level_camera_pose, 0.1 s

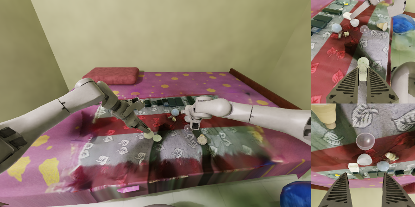R 231 512 666, 11 65 75, -99 -1 15, 103. L -50 514 519, 52 82 22, 38 0 -92, 24. Base. Camera 615, 0 54 84, 100 0 0
R558628417511565575401499515103 L488629380552582522538500408024 B500500500

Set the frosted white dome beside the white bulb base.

R558628417511565575401500515099 L490629381552582522538500408020
